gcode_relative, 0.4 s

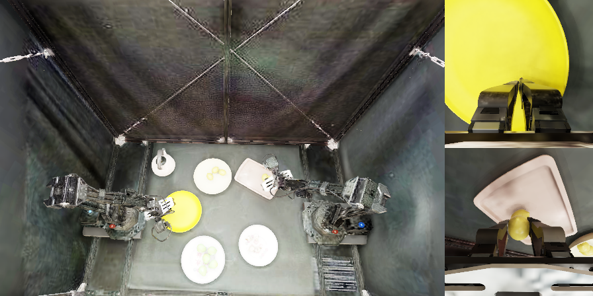R 195 -222 64, 41 21 -89, -47 88 -1, 26. L 39 264 16, 6 -34 -94, -42 85 -33, 0. Camera -233 1 1252, 45 1 -89, 3 -100 0

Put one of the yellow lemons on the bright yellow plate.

T1 G91 G1 X-0.2 Y-0.1 Z0.4 A0.0 B0.0 C0.0 S0.0
T2 G91 G1 X0.7 Y-0.2 Z0.0 A0.0 B-0.2 C0.3 S0.0
